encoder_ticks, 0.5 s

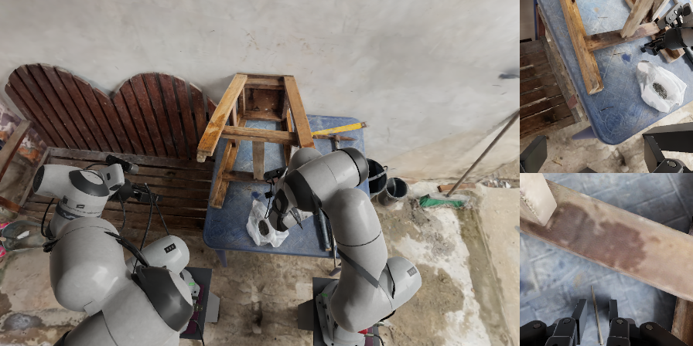R joints 34 48 -5 -135 -3 202 10, 461 -54 14, 30 13 -94, 39 -92 0, 24. L joints 41 -43 1 -169 -35 113 81, 274 380 360, 28 -49 -83, -42 -83 35, 88. Camera -90 3 1292, 45 2 -89, 8 -100 2
2430,2588,1995,508,2019,4344,2161,24,2515,1556,2064,130,1647,3329,2967,88

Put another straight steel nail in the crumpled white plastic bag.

2432,2592,1994,508,2017,4348,2167,5,2515,1556,2064,130,1647,3329,2967,88
